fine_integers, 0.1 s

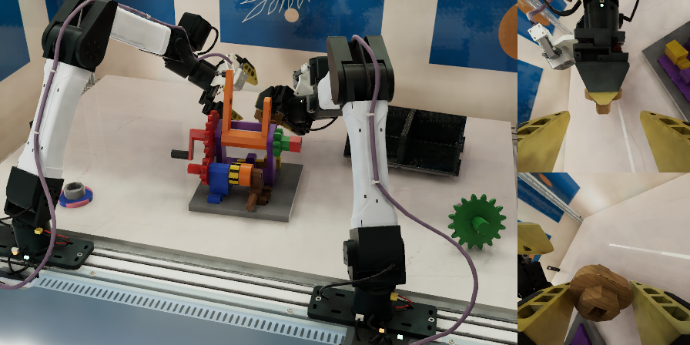R 505 -2 80, 43 80 -42, 44 -59 -67, 64. L 478 50 119, 28 -77 -58, -81 13 -58, 88. Camera -816 -344 756, 82 23 -52, 27 -96 0
50453,-171,8049,-20782,-2509,-7779,6437,47848,5001,11928,14209,-22053,13299,8826

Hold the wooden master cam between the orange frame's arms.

50027,-98,8294,-20771,-2387,-7399,2344,47948,4339,12042,14229,-21867,13634,8846
